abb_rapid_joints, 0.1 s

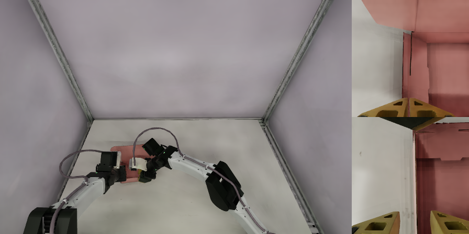R joints 50 144 123 -38 -28 -38, 326 204 54, -8 66 -75, 100 10 -2, 23. L joints -2 81 39 -14 -4 -7, 338 304 68, 56 5 -83, 10 -100 1, 0. Camera -73 42 861, 70 -2 -71, -1 -100 1
T_ROB_R: MoveAbsJ [49.8,144.4,122.9,-37.7,-28.0,-38.2], vmax, fine, tool0;
T_ROB_R: g_MoveTo 23.4;
T_ROB_L: MoveAbsJ [-2.1,80.8,39.4,-14.3,-3.9,-6.9], vmax, fine, tool0;
T_ROB_L: g_MoveTo 0.0;

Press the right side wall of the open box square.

T_ROB_R: MoveAbsJ [49.9,145.1,121.7,-36.1,-27.9,-38.1], vmax, fine, tool0;
T_ROB_R: g_MoveTo 16.8;
T_ROB_L: MoveAbsJ [-1.5,82.3,39.3,-9.7,-4.1,-6.1], vmax, fine, tool0;
